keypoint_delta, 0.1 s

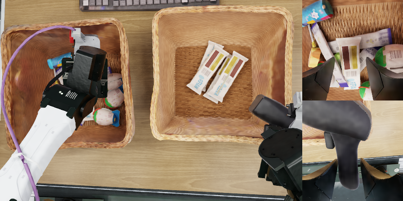R 179 619 -84, 3 92 40, 100 0 -10, 40. L -266 800 76, -27 87 42, 96 29 2, 56. Camera 855, -11 99 3, 99 11 0

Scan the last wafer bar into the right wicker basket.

R500500500539501497460500504 L495505500509500503500501504
